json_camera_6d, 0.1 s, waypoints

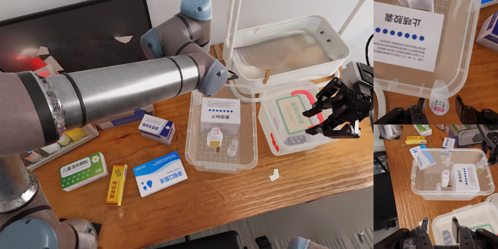R 294 -6 523, -37 39 84, 10 -89 45, 41. L 38 -141 798, 5 46 89, -100 9 1, 52. Camera 747, -5 -45 -89
{"right": {"position": [0.294, -0.006, 0.523], "rotation": [-0.924, -0.249, -0.292, 0.098, -0.888, 0.449], "gripper": 0.041}, "left": {"position": [0.038, -0.141, 0.798], "rotation": [0.076, 0.886, -0.458, -0.996, 0.091, 0.010], "gripper": 0.052}}

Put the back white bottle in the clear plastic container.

{"right": {"position": [0.295, -0.007, 0.523], "rotation": [-0.924, -0.248, -0.292, 0.097, -0.889, 0.447], "gripper": 0.042}, "left": {"position": [0.039, -0.140, 0.799], "rotation": [0.079, 0.886, -0.458, -0.996, 0.094, 0.009], "gripper": 0.011}}
